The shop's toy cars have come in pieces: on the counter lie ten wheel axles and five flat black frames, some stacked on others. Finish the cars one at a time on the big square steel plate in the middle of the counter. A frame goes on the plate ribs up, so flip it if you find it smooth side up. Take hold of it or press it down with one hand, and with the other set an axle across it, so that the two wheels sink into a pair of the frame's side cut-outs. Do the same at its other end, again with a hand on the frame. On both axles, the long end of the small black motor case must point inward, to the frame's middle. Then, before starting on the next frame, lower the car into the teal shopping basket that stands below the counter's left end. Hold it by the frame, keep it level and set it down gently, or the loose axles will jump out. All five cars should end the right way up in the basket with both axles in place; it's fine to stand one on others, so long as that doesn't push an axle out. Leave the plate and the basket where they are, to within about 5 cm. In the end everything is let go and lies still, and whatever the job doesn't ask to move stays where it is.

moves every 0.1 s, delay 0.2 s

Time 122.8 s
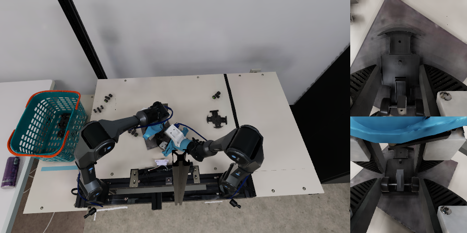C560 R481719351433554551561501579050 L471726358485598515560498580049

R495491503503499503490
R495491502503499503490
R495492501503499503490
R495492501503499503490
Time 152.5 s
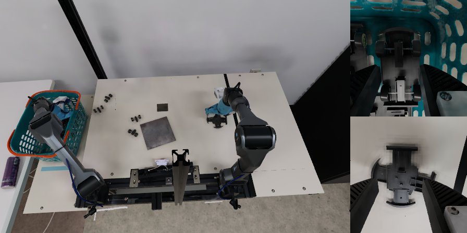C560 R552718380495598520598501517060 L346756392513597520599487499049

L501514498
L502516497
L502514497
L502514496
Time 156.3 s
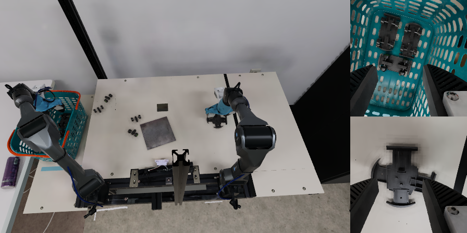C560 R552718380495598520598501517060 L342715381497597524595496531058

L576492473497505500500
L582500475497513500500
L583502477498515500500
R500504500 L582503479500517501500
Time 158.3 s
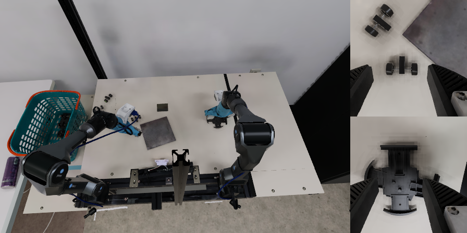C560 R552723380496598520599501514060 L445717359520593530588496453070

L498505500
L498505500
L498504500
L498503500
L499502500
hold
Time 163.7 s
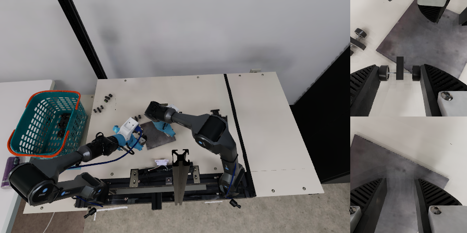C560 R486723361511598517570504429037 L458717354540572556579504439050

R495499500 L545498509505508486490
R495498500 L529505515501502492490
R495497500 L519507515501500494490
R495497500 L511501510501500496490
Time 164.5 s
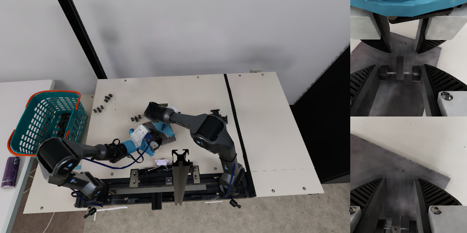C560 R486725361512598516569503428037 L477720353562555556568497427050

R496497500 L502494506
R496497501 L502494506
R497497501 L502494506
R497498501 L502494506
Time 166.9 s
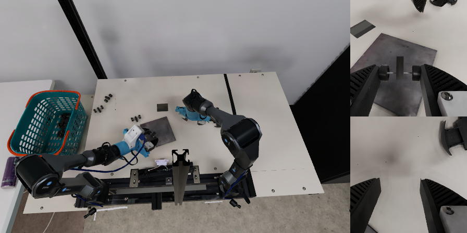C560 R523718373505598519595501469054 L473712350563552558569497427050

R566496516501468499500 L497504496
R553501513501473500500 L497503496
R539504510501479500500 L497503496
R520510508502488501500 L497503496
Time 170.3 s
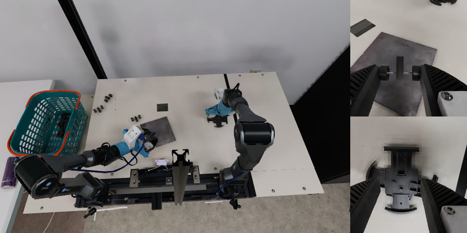C560 R553722381496598520599501516055 L472713350563553557569497427050

R500507501 L499502497
R500506500 L499502498
R500505500 L498502498
R500505500 L498502498
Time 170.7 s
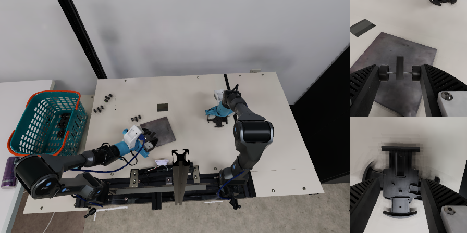C560 R553725381496598520599501516055 L472713350563553557569497427050

R500505500 L499502497
R500505500 L499502497
R500505501 L499502497
R500505500 L498502498
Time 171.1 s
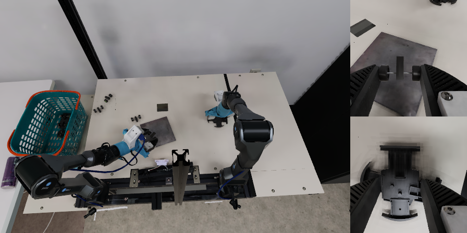C560 R553726381496598520599501516055 L472713350563553557569497427050

R500507499 L498502498
R500508499 L499502498
R500500500500500500500 L499502497
R500500500 L499502497
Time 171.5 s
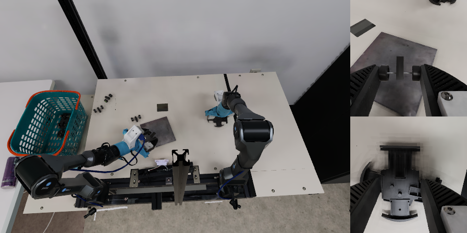C560 R553726382496598521599501516055 L472713350563553557569497427050

L499502498
L498502498
R500501499500500500487 L498502498
R500502499500500500487 L499502497
R500502499499500500492 L499502497
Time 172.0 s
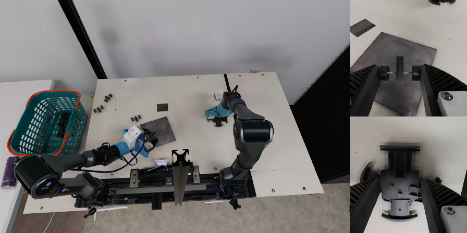C560 R553726382496598522599501516053 L472713350563553557569497427050

R501502498 L499502497
R501502498 L498502498
R501502498 L498502498
R501502498 L498502498
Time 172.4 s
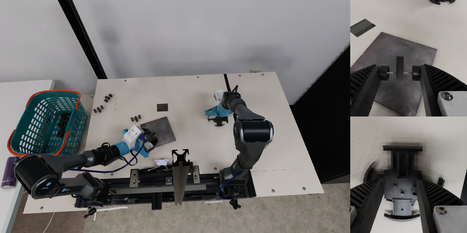C560 R553726382496597522599501516044 L472713350563553557569497427050

R501502498 L499502497
R501502498 L499502497
R501502498 L499502497
R500502498 L499502498
R500502498 L498502498
R500502498 L498502498
R500502498 L499502497
R500502498 L499502497
R500502498 L499502497
R500501498 L498502498
L498502498
R500502498 L499502498
R500502498 L499502497
L499502497
R500501498 L499502498
R500501498 L498502498
L498502498
L499502497
L499502497
L499502497
L498502498
L498502498
L498502498
L499502497
R500495504 L499502497
R500490508 L499502497
R499490518500501500522 L498502498
R499491527501502501522 L498502498
R499491532502502501513 L498502498
R498491532503501501500 L499502497
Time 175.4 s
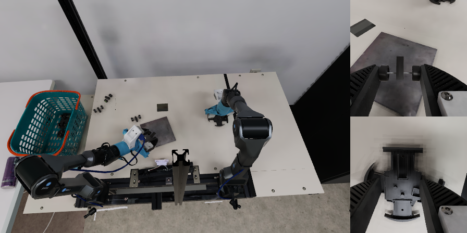C560 R553726384495598518599502516058 L472713350563553557569497427050

R499493524503501500500 L499502497
R499495518503501500500 L499502497
R499495512503501500500 L499502498
R498495509503501500500 L498502498
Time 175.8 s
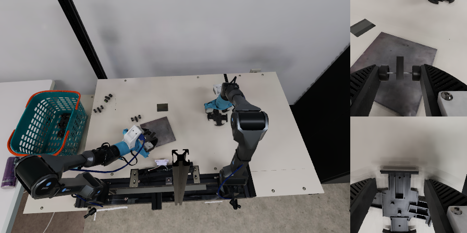C560 R553726391495598517599502515065 L472713350563553557569497427050

R498495507503501500500 L498502498
R498495507503501500500 L499502497
R498495507503501500500 L499502497
R498495507503501500500 L499502497
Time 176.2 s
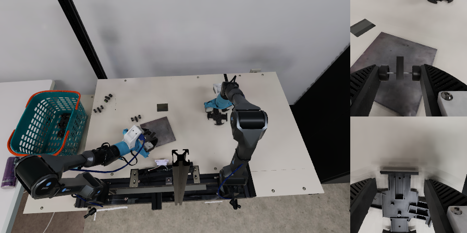C560 R553726392495599517599502515065 L472713350563553557569497427050

R498495507503500500500 L498502498
R498495507503500500500 L498502498
R498495507503500500500 L498502498
R498495506503500500500 L499502497
R498495507503500500500 L499502497
R498495507503500500500 L499502497
R498495507503500500500 L498502498
R498495506503500500500 L498502498
R498495507503500500500 L498502498
R498495506503500500500 L499502497
R498495506503500500500 L499502497
R499495506503500500500 L499502497
R499495506503500500500 L498502498
R498495506503500500500 L498502498
R498495506503500500500 L498502498
R498495506503500500500 L499502497
R499495506503500500500 L499502497
R499495506503500500500 L499502497
R499495506 L499502498
R498485510503501500500 L498502498
R498474514503502500500 L498502498
R498482512503502500500 L499502497
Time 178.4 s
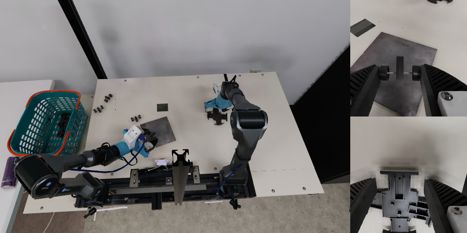C560 R553726392495598517599502514065 L472713350563553557569497427050

R499495506 L499502497
R500505502 L499502497
R500508502 L498502498
R500505503 L498502498
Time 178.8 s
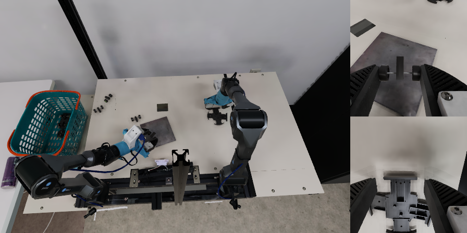C560 R552723395495598518599503512065 L472713350563553557569497427050

R500500504 L498502498
R500497504 L499502497
R500496504 L499502497
R500496504 L499502497
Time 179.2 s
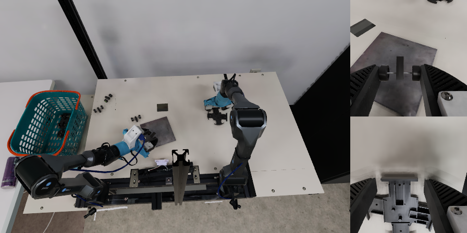C560 R552726395495598517599503512065 L472713350563553557569497427050

R500496503 L498502498
R500496503 L498502498
R500496503 L499502497
R500496504 L499502497
R500496504 L499502497
R500496503 L498502498
R500496503 L498502498
R500496502 L498502498
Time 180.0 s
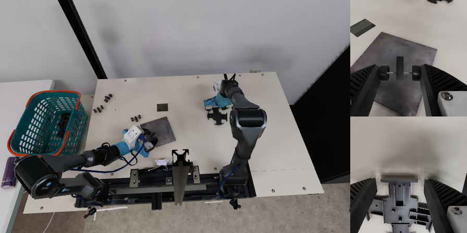C560 R552726395495598518599503512065 L472713350563553557569497427050

R500496502 L499502498
R500496502 L499502498
R500496502 L499501499
R500496502
R500496502
R500496502 L500501498
R500497502 L500501498
R500498501
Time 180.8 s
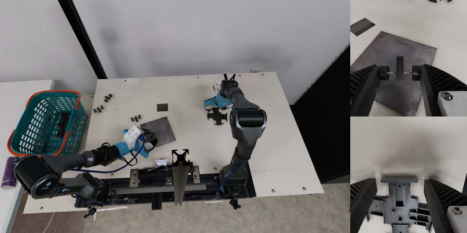C560 R552726395495598518599502512065 L472713350562553557569497427050

R500498501
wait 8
R500501501
R499503501
R499505501
R499506501
R500508500
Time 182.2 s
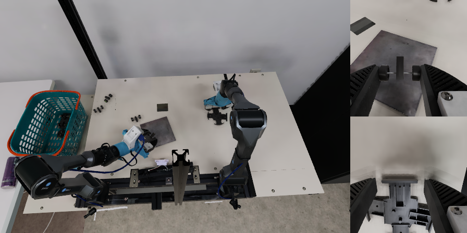C560 R552725396496598520599502512065 L472713349562553557569497428050

R500510499
R500511498
R500512497
R500513497
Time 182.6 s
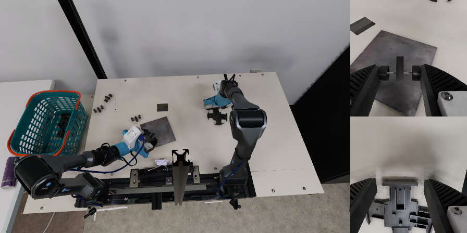C560 R552726397496598521599502512065 L472713349562553557569497428050

R500513498
R500513498
R500500500500500500500
hold
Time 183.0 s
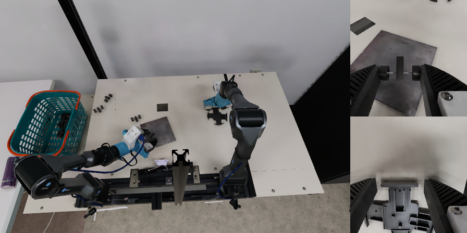C560 R552727396496598521599502512065 L472713349562553557569497428050

hold
hold
R500502500500500500489
R500502500500500500489
R500501500500500500493
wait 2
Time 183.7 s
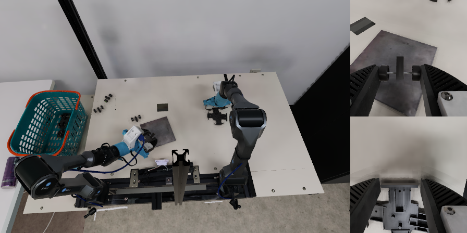C560 R552727397496598521599502512055 L472713349562553557569497428050

hold
R500502499
R500503499
R500503499499500500484
R500502499499500500484
R500502499499500500490
R500502499499500500490
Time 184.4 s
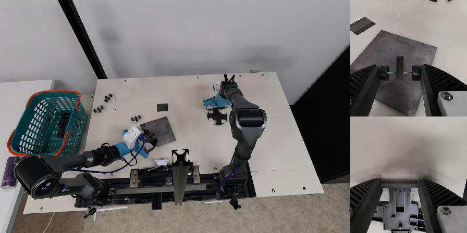C560 R552727397496598522599502512049 L472713349562553557569497428050

R500502499499500500490
R500502499
R500502499
R500502499
R500502499
R500502499
R500502499
R500502499
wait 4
R499486499
R499470499
R482470492500508501490
R466473487502515501490
R452483482502522501490
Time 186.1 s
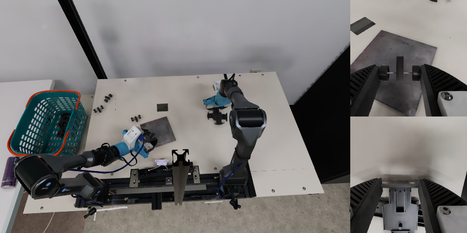C560 R551724396496598519599502511049 L472713349562553557569497428050

R447491477501525501490
R446495474501527502490
R447495474501527502490
R447494475501527502490
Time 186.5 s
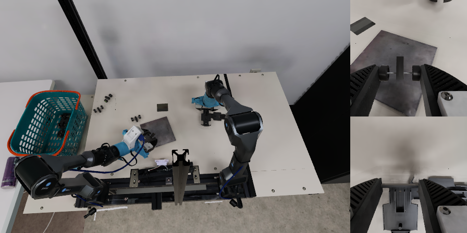C560 R536720390500598520599502490049 L472713349562553557569497428050

R447494475501527502490
R447494477501528502490
R447496478501528501490
R447497477500528501490
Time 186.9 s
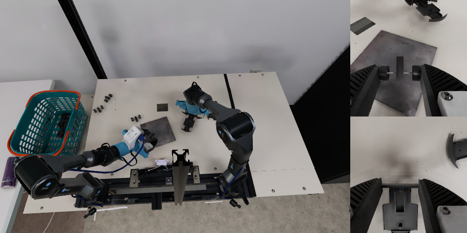C560 R518720381505598519592503462049 L472713349562553557569497428050

R447497477500527501490
R457501481500523501490
R467506485500518500490
R484509492500511500490
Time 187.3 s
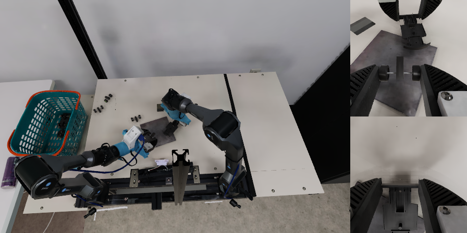C560 R500721373510598517578503437049 L472713349562553557569497428050

R495510497500506499490
R500507500
R501506501
R500502502
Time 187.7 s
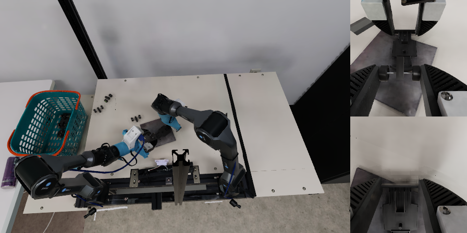C560 R494725370513598515569501428049 L472713349562553557569497428050

hold
R500500501500500501515
R501499501500500501515
R500499502501499501512
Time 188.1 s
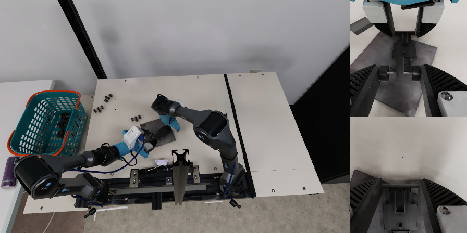C560 R494726370514598515569501428050 L472713349562553557569497428050

R498500503
R499500503
hold
hold
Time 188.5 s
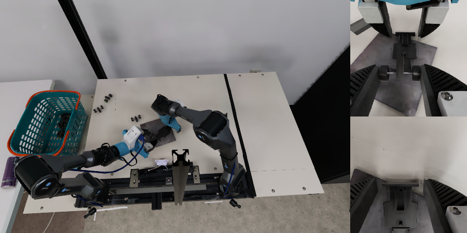C560 R494726370513598515569501428063 L472713349562553557569497428050

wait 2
R498490498
R496481495
R485482486501500501500
R475484478502500503500
R472490476502501503500
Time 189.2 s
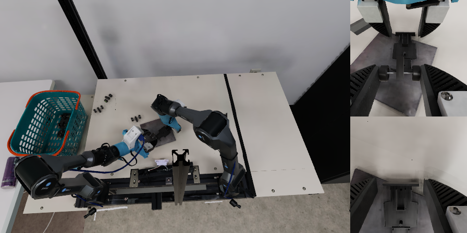C560 R493725369514598515569501428063 L472713349562553557569497428050

R476495479502501503500
R485499488501501501500
R492503495
R496502499
